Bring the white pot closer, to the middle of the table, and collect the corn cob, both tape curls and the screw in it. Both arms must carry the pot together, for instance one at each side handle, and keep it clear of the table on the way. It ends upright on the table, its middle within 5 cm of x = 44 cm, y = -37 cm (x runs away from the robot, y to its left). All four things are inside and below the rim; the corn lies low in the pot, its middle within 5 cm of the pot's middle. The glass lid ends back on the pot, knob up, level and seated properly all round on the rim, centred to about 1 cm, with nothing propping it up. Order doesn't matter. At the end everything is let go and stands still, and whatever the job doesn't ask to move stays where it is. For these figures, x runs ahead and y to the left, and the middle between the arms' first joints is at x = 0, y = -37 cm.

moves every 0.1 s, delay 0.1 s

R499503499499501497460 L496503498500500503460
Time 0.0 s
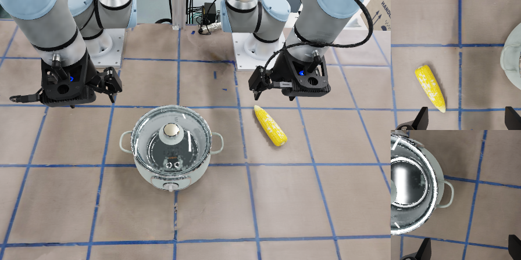C560 R446632340499600508402501480088 L556634349498600505400498497088

R498507499499503494460 L492506495499500505460
R496518497498507486460 L479516489498499513460
R493528496497511478490 L469526484496499520490
R497549495496513473460 L456545480496499525460
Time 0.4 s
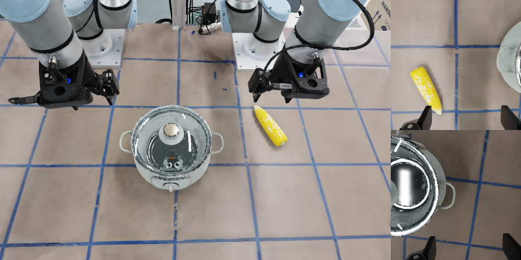C560 R446635340506600507402508484063 L553636348491600504400491496067

R501566494496515471468 L447562478495499528464
R509576495497512476482 L448573482496499523478
R516580497498509482482 L452579486497499517482
R516568498499505489488 L464568492498500510485
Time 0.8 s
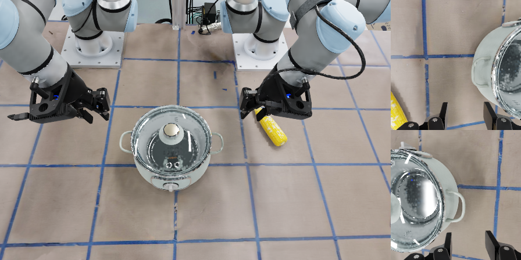C560 R446651338529596503404529494034 L541651343471596500404471496037

R515555500499503494500 L472556496499500506493
R511537500500502497500 L482538499500500503500
R507522500 L489523500
R505512500 L494512501
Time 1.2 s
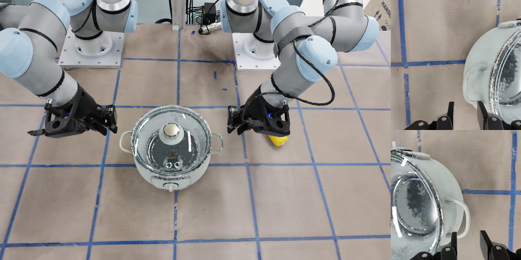C560 R450663338534594502406534496030 L535663341466594499406466497031

R503506500 L497506501
R502503500 L498503501
L499502500
hold
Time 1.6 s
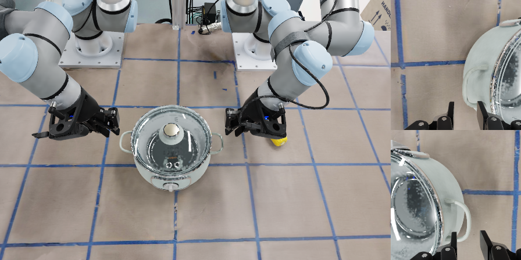C560 R450665338534594502406534497030 L535665341466594499406466496030

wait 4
R500504500 L498504498
R501509500 L496509496500501500500
R503519500500501500500 L492518494500502500500
R505527500500502500500 L489526492499503500500
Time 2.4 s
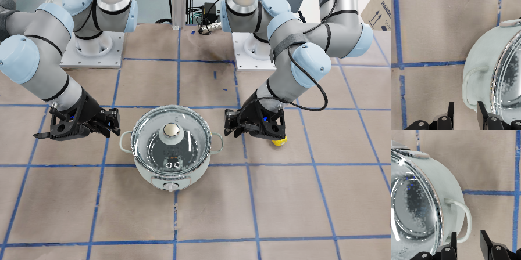C560 R451666338534594502406534497030 L534666341466594499406466497030

R508532500 L487531493499503500500
R509534500 L487534494
R509531500 L488531496
R509527500 L490528498
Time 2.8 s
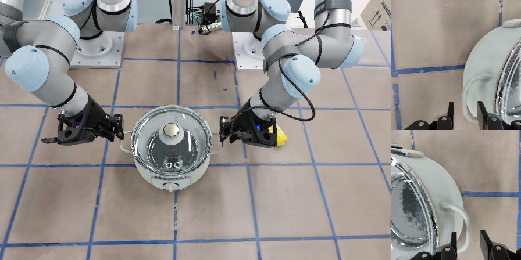C560 R452674338534594501406534498030 L531674339466594499406466499030

R506519500 L493520499
R504512500 L495513500
R502507500 L497507500
R501503500 L499503500
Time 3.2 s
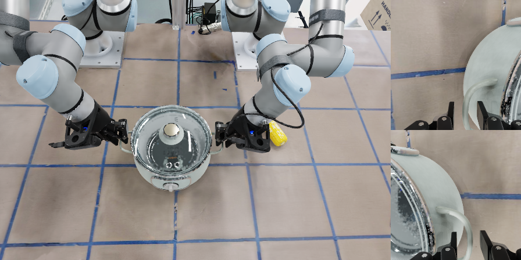C560 R454678338534594501406534499030 L529678339466594499406466499030

R501502500500500500470 L500501500500500500470
R500500500500500500470 L500500500500500500470
R500500500500500500470 L500500500500500500470
hold
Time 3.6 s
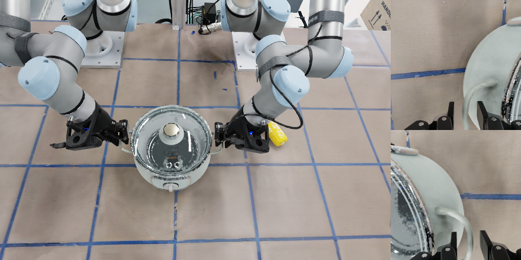C560 R454679338534594501406534499020 L529679339466594499406466499023

R500500500500500500480 L500500500500500500477
R500499500500500500491 L499500500500500500491
R500495500500500500491 L499496500500500500491
R500491500500500500491 L499492500500500500491
R500482500 L499482500
R500472499 L499473500
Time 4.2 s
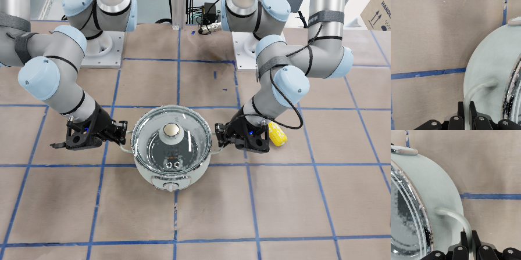C560 R454679339534594502406534499009 L529678339466594500406466499009

R501470498 L500470499
R501471498 L500472499
R501478498 L500479499
R501485499 L500485499
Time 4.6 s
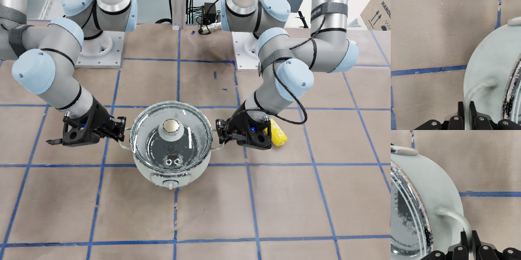C560 R454673339534594502406534499009 L529672339466594500406466499009

R501490499 L500490499
R501493499 L500493498
R501494499 L500495498
R500495498 L500496498
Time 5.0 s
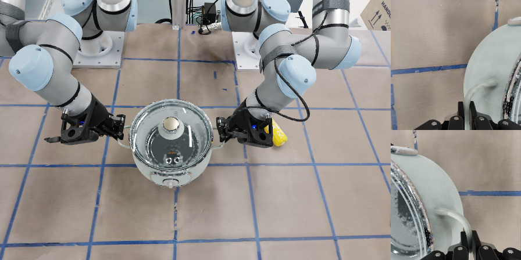C560 R454671339534594502406534499009 L529671339466594500406466499009

R500495499 L500496498
R500496499 L500496498
R501496499 L500496499
R501496499 L500496499
R501496499 L500497499
R500496499 L500498499
R500496499 L500498499
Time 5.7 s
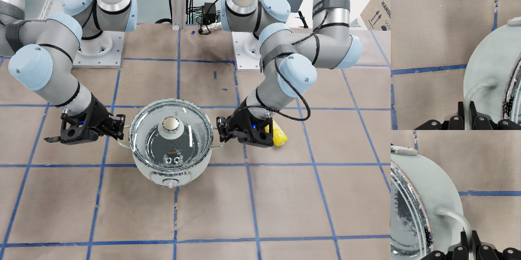C560 R454671339534594502406534499009 L529670339466594500406466499009

R500496499
R500497499
R501497499
R501497499
R501498499
R501498499
R500498499
R500498499
R500498499
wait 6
R502499504 L501500504
R504499508 L503499508
R508497520 L507498521
R512497532 L511497533
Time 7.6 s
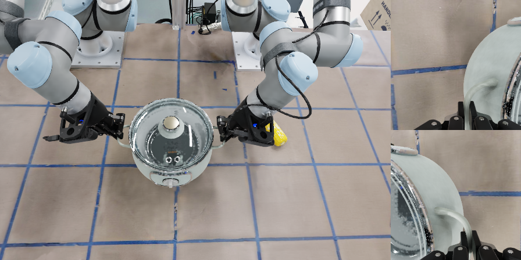C560 R454670339534594501406534498009 L530669340466594499406466499009

R515500540 L514501540
R516505544 L515505544
R514516537 L513516537
R511525529 L510526529
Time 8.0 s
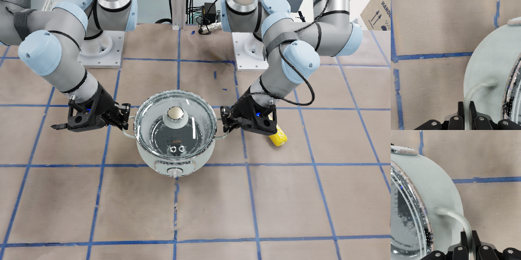C560 R457670348534594501406534499009 L533669349466594499406466499009

R507527519 L506527519
R504525512 L503526512
R503518507 L502519507
R502513504 L501513504
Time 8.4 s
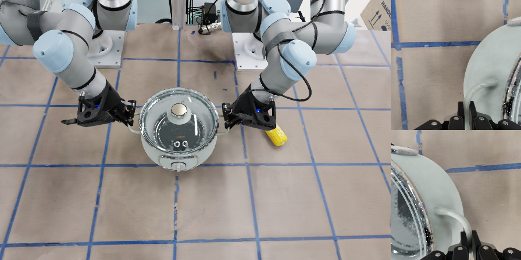C560 R459675353534594501406534498009 L534675353466594499406466499009

R501508502500500500521 L500509503501500500521
R501505501500500500521 L500506502501500500521
R501504501500500500521 L500504501501500500521
R501503501500500500521 L500503501501500500521
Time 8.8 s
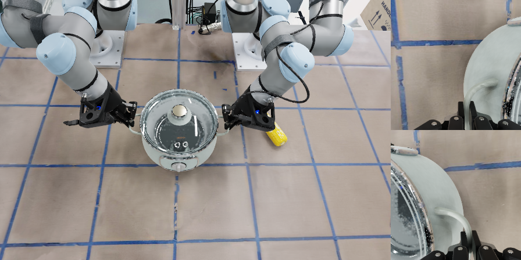C560 R459677353534594501406534498014 L534676353466594499406466499011

R497496501500500500516 L503496501501500500519
R494489502 L505490502
R488470502 L513471502
R482452501 L520454502
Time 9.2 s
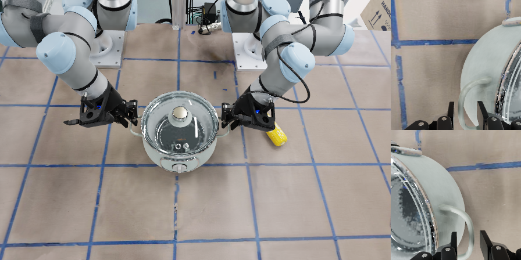C560 R459675353534594500406534498030 L535675354466594499406466499030

R491443501501500503534 L529451507501497497540
R502439501501500505534 L537453512502494495540
R529446501501501511534 L549473524504488490540
R554453502500501515534 L559491534506482485540
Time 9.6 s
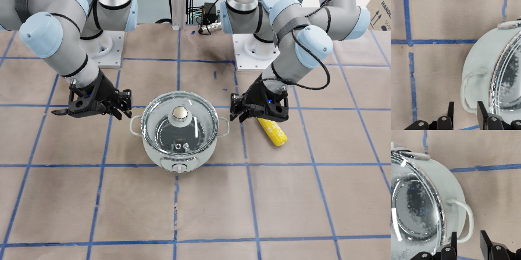C560 R458661353532595501405532498040 L542663355468595499405468497037

R577459502500501520524 L571510544506476480537
R593464502500500522509 L579523553507471477523
R595468502500500522500 L577527553506471477508
R593471502500500521500 L573528550504472478500
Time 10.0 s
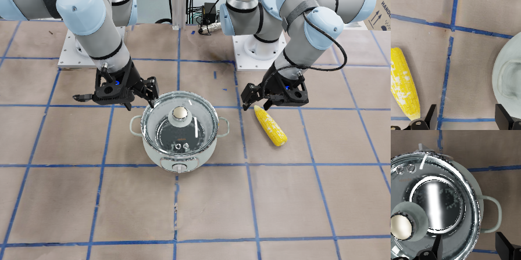C560 R476651353516599501401516498064 L558665366484599499404484476072

R575478502500500518500 L558523541503478483500
R558484502500500514500 L545519532502483487500
R537491502500500509500 L529513522501489492500
R522496501500500506500 L518508514501493495500
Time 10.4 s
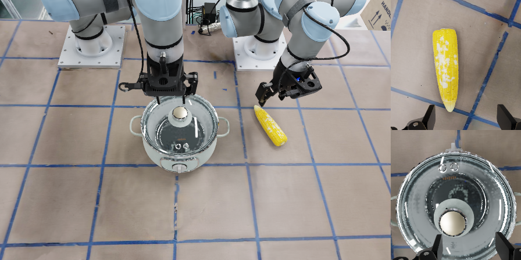C560 R494645354503600501400503498064 L572670375497600499409497459074

R511499501500500503500 L510505508501496497500
R504501500 L505504505
R501502500 L503503503
R500502500 L502503503
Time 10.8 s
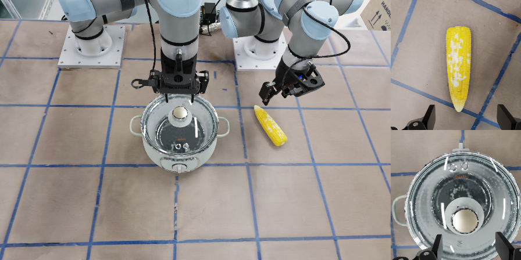C560 R497644354501600500400501498064 L574670376500600499410499457074

R499502500 L502503502
R499502500 L501503502
R499503500 L501503502
R499503500 L501502502
R499503500 L501503502
R499502500 L501503502
R499502500 L501503502
R499502500 L501502502
R499502500 L501502502
R500508500 L503508500
R500513500 L504514497
R500526500 L509531490
R500536500 L513545483
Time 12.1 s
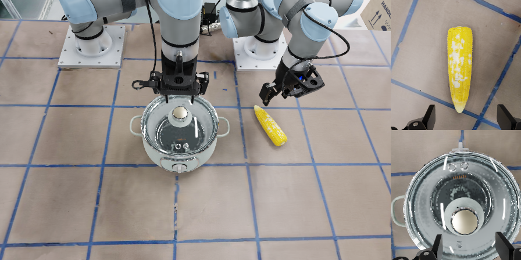C560 R497646354500600500400500498064 L574672376500600500410500456074

R500540500 L515563480
R500542500 L515577480
R500537500 L512575486
R500532500 L508570492
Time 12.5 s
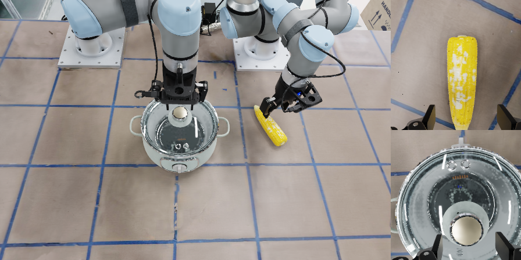C560 R497656354500600500400500498064 L578687370500600500410500456074

R500522500 L505557497
R500514499 L503545500
R500508499 L502531501
R500504499 L501519502
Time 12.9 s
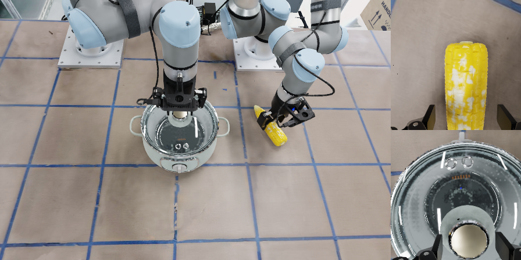C560 R497661354500600500400500498064 L579700369500600500410500456074

R500502499500500500460 L501511502501500500460
R500501500500500500460 L501506502501500500460
R499501500500500500460 L501504501501500500460
L501503501
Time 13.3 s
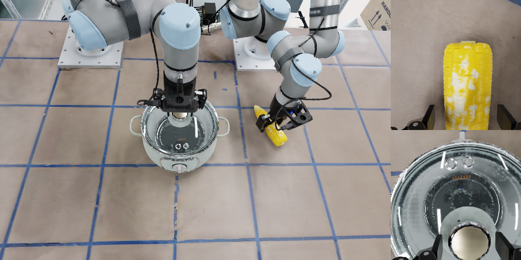C560 R497661354500600501400500498054 L579702369500600500410500456067

R499500500500500500460 L501502501500500500460
R499501500500500500460 L501502501500500500460
R499495500500500500460 L501496501500500500460
R499490500500500500460 L500491502500500500460
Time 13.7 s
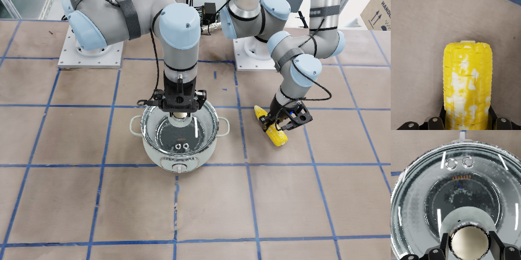C560 R497661354500600500400500498050 L579702369500600500410500456045

R499476500 L500476502500500500460
R499462500 L500461501
R500459499499500500460 L501442500
R500461499499500500460 L501427500
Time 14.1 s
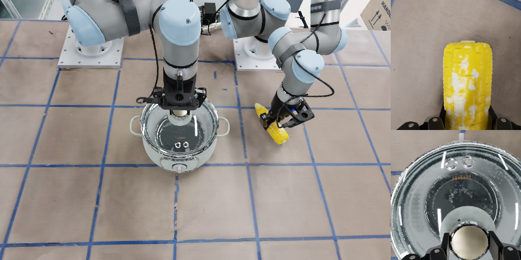C560 R497656354500600501400500498048 L579696369500600500410500456045

R500471500499500500460 L501423501
R500481500 L500424501
R501488500 L500439502
R501492500 L500452502
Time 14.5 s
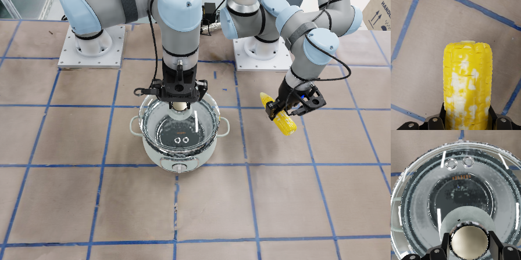C560 R497650354500600501400500498048 L579678369500600499410500456045

R501494500 L500469501
R500495500 L500482501
R500496500 L500491501
R500497500 L500496501
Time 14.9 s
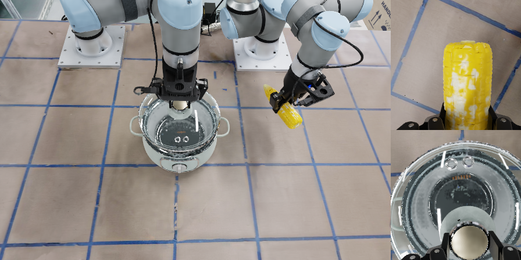C560 R497649354500600500400500498048 L579671369500600499410500456045

R500498500 L501498500
R500498500 L501499500
hold
hold
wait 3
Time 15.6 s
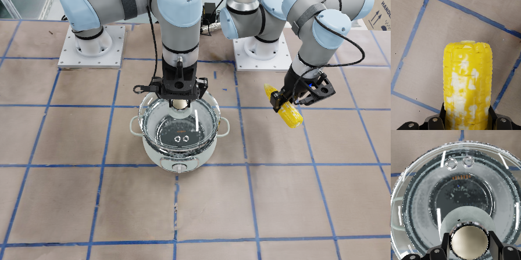C560 R497649354500600500400500498048 L579670369500600500410500456045

hold
R493500500 L494499499
R486500501 L488497498
R464500501 L471492494
R445502502 L455487491
R422502502 L435481487
R405502503 L420477484
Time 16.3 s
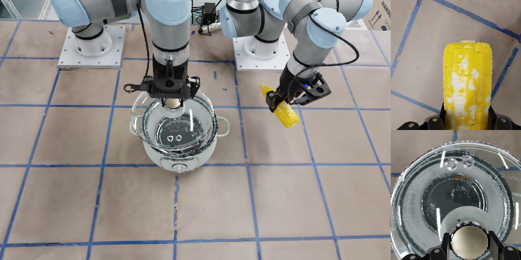C560 R488648354500600500400500498048 L572668368500600500410500456045

R394502503 L409474482
R388502504 L402472481
R385502505 L399471480
R384502505 L397470480
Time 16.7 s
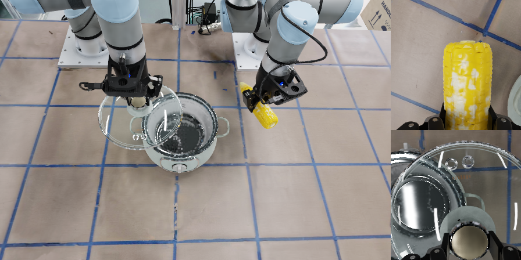C560 R462648354500600500400500498048 L550662363500600500410500456045

R383503505 L396470480
R383504505 L396470480
R395516505 L397471481
R406528506 L399471481
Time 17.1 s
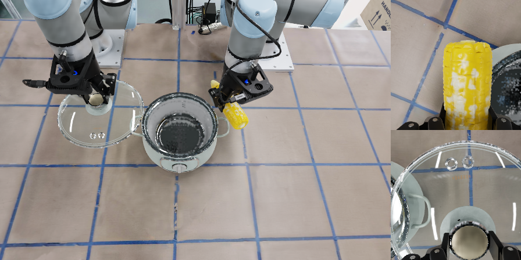C560 R434649354500600500400500498048 L526654357500600500410500456045

R431552505 L410483484
R451573504 L420494486
R470591503 L440519490
R484604502 L457540493
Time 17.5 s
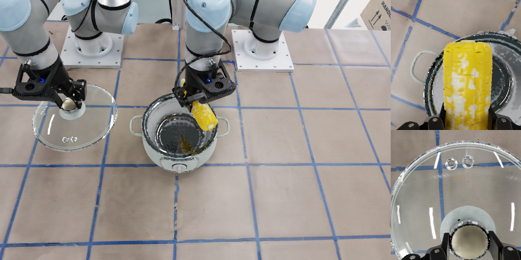C560 R418662354500600500400500498048 L505650353500600500410500456045

R492599502 L473565495
R496591503 L484583497
R498572503 L492589500
R499555503 L496588502
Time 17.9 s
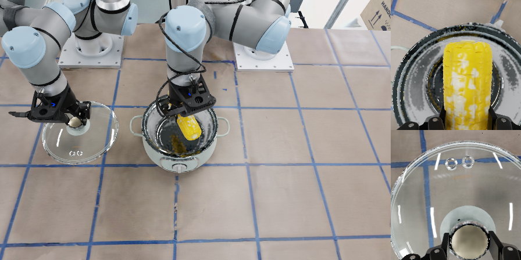C560 R416684354500600500400500498048 L499666351500600499410500456045

R500536503 L498572502
R500522502 L499557503
R500513502501500500522 L499538503
R500507501501500500522 L499523502
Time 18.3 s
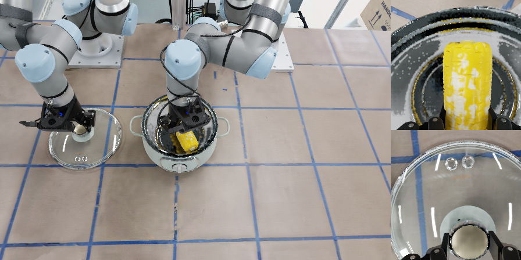C560 R416692355500600500400500498048 L498682351500600499410500456045

R500504501501500500522 L499513502501500500525
R500503501501500500522 L500507501501500500525
R500496501500500500522 L500505502501500500525
R499489502500500500506 L500503501500500500525
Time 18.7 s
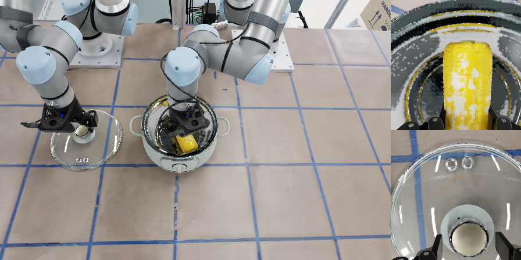C560 R416693355500600500400500498070 L498685351500600500410500456045

R492474507500499500519 L500495501500500500525
R484461511500498500519 L500488501500500500512
R464459523501496500518 L502467504500499499500
R447461534501493500518 L503447507500498499500
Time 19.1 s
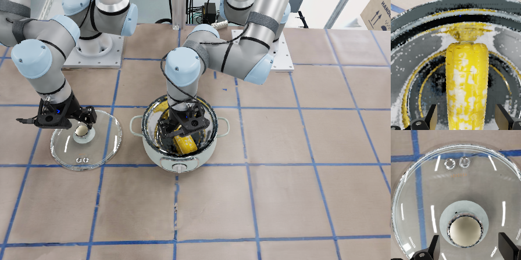C560 R413686356500600500400500497079 L498684351500600500410500456070

R431471544501491500509 L510435519499493497518
R420481553501489500500 L517430530498489495518
R415488559501488500500 L529443550496482491518
R412493562500488499500 L539458566494476488518
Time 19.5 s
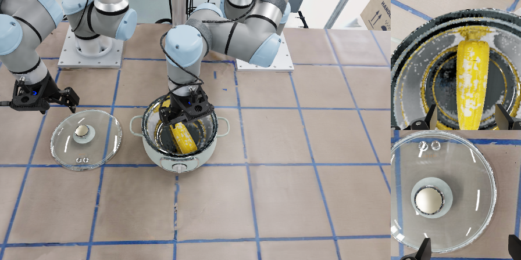C560 R396679366499600500401499489088 L501668356503600499413502451077

R413495567500487499500 L548479581492471486511
R415496570500487499500 L554495590491468485500
R419496575501486499500 L558506596489466485500
R423496580501485500500 L560512598488465485500
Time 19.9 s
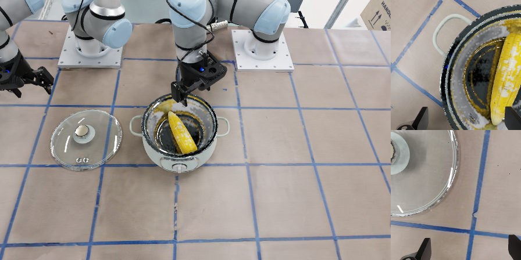C560 R374677382500600500402500479088 L513663375516599495428508431088

R430495585501484500500 L560515599486465485500
R435495589500484500500 L560516599485466485500
R443495594500483499500 L555516591485469487500
R449495598500483499500 L551515582485472488500
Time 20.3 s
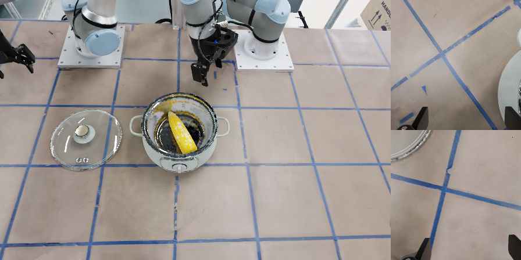C560 R356675402499600500406499466088 L527666399530595491452507413088

R459495602500483499500 L540512564488478491500
R466495605500482499500 L531509549491484493500
R476495607500482499500 L520506532494490495500
R483495608500482499500 L512504519496494497500
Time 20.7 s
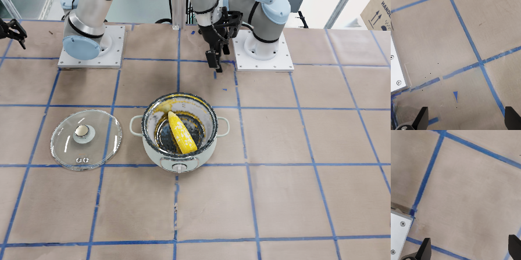C560 R345673426500600500412500452088 L536669414539591488468501405088

R493495609500482499500 L506503511498497499500
R500495610500483499500 L503502506
R508494610500483500500 L501502503
R514494609500483500500 L501501502
